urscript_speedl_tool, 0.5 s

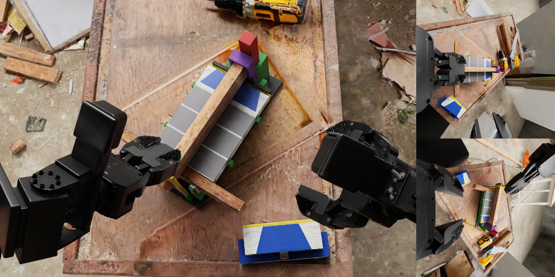R 41 674 190, -51 74 44, 47 -19 86, 68. L -180 661 217, 35 77 53, 83 0 -55, 0. Camera 849, -16 93 33, 99 17 0

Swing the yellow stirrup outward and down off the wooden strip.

speedl(in_tool([-0.004, -0.099, 0.020, 0.38, -0.40, -0.37]), a=5) # right
rq_move(46) # right
speedl(in_tool([0.002, -0.001, -0.003, 0.00, 0.00, -0.01]), a=5) # left
rq_move(255) # left
